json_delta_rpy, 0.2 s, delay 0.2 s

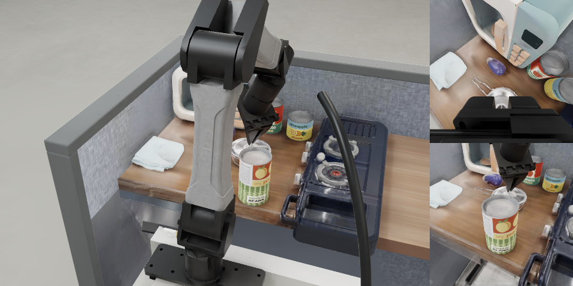R 363 22 54, 38 38 -84, 70 -71 -1, 2. Camera -505 -198 629, 79 28 -55, 33 -94 0

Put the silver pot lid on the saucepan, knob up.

{"arm": {"position": {"x": 0.9, "y": -0.1, "z": 0.4}, "rotation": {"roll": 0.2, "pitch": -0.3, "yaw": 0.1}, "grip": 0.22}}
